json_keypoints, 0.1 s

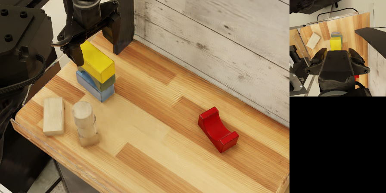R 297 149 108, 0 0 -100, 98 -21 0, 51. Camera 11 -152 616, 43 32 -84, 59 -81 0
{"arm": {"points": [297.3, 149.0, 228.4, 262.4, 155.9, 108.4, 332.3, 141.2, 108.4]}}

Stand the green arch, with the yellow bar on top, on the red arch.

{"arm": {"points": [297.1, 151.7, 224.9, 261.5, 158.5, 105.1, 331.4, 143.8, 104.8]}}
